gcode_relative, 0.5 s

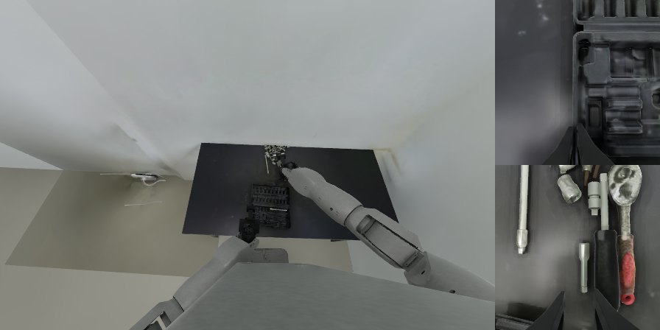R 582 -131 57, 34 6 -94, 17 -99 0, 23. L 321 54 27, 53 -3 -85, -8 -100 -2, 4. Base. Head 0 63. Camera 162 57 976, 46 1 -89, 1 -100 -1

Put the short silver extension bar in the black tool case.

T1 G91 G1 X1.6 Y0.8 Z0.6 A0.0 B0.1 C0.0 S23.4
T2 G91 G1 X0.0 Y0.0 Z0.0 A0.0 B0.0 C0.0 S0.0
